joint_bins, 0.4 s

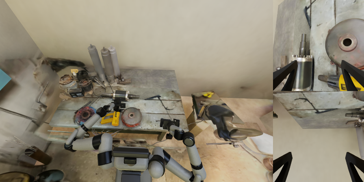R joints 52 72 127 -141 6 -67 -69, 278 -264 368, 79 -3 -62, 4 100 1, 89. L joints -11 71 -3 -142 10 20 -50, 470 113 252, 44 -61 -66, -83 1 -56, 76. Camera -118 -27 1218, 62 1 -79, 3 -100 1

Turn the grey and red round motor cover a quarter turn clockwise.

128 128 128 128 128 128 128 253 78 90 46 144 68 190 94 2
